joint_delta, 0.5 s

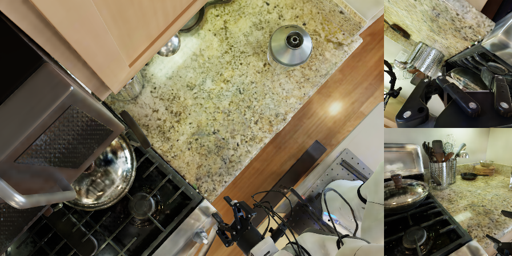R joints 30 -6 46 -160 -88 121 119, 283 308 108, 90 -5 -43, -19 84 -51, 68. Camera 403 317 1343, 9 -9 -99, -69 -72 0

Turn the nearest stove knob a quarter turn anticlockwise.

R560674544500299383695499
